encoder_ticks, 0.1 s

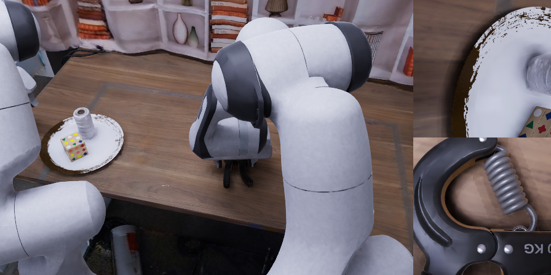R joints 35 28 -8 -134 12 161 46, 462 -37 35, 0 0 -100, 26 -97 0, 77. L joints 31 35 16 -100 -31 107 107, 459 613 131, -1 -50 -87, 0 -87 50, 78. Camera -262 -118 897, 68 16 -72, 22 -97 0
2441,2370,1954,528,2184,3882,2575,77,2396,2446,2229,913,1696,3268,3264,78

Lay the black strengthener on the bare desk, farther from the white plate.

2466,2282,1925,494,2151,3825,2601,78,2396,2446,2229,913,1696,3268,3264,78
